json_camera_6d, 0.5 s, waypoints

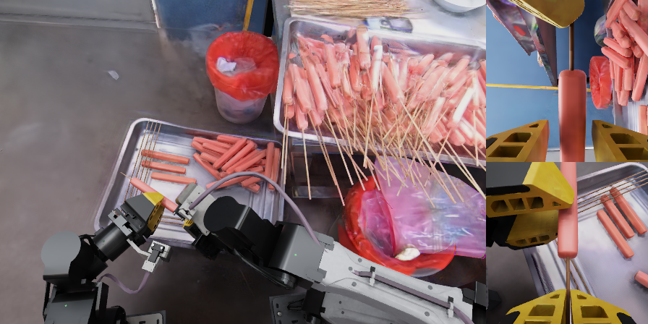R -100 114 597, -71 -11 70, 53 -73 43, 1. L -172 83 613, 66 -61 43, -11 49 86, 29. Camera 995, 6 -48 -87
{"right": {"position": [-0.100, 0.114, 0.597], "rotation": [-0.464, -0.676, -0.573, 0.533, -0.730, 0.429], "gripper": 0.001}, "left": {"position": [-0.172, 0.083, 0.613], "rotation": [0.740, 0.621, -0.260, -0.108, 0.491, 0.865], "gripper": 0.029}}

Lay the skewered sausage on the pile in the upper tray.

{"right": {"position": [-0.100, 0.111, 0.595], "rotation": [-0.463, -0.673, -0.576, 0.530, -0.732, 0.429], "gripper": 0.000}, "left": {"position": [-0.180, 0.081, 0.612], "rotation": [0.758, 0.602, -0.251, -0.108, 0.496, 0.862], "gripper": 0.044}}
